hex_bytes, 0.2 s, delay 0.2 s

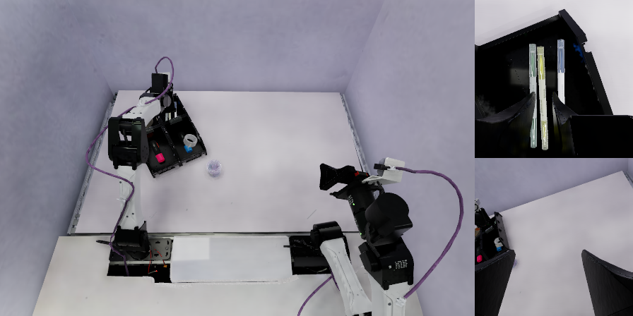R 281 605 325, -7 9 99, 93 38 3, 82. L -289 889 777, -9 72 69, 99 0 12, 20. Camera 942, 2 86 51, 100 -2 0

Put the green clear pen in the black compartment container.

8008008008008008000007FB7FC800800800800C04
